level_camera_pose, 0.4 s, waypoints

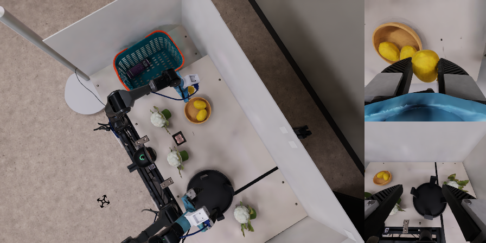R 114 1123 -235, 65 63 42, 53 2 -85, 96. L 27 1312 297, 29 95 -5, -28 13 95, 40. Camera 1597, 0 99 10, 100 0 0
R528781191565563542553502415096 L507828324529595495472513595040

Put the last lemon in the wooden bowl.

R529781191 L514838307519598493474512596029
